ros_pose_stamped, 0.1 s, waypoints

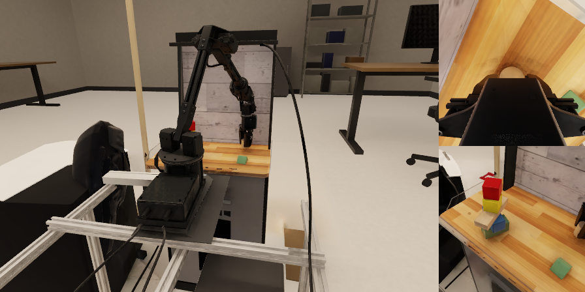R 344 -118 32, -4 1 -100, -88 -47 3, 28. Camera -522 -177 341, 92 16 -35, 17 -99 -1
pose: {position: {x: 0.3443, y: -0.1183, z: 0.0318}, orientation: {x: 0.858, y: -0.514, z: -0.020, w: 0.008}}
gripper: {position: 0.0278}

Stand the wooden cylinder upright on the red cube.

pose: {position: {x: 0.3345, y: -0.0992, z: 0.0819}, orientation: {x: 0.858, y: -0.514, z: -0.005, w: 0.005}}
gripper: {position: 0.0171}
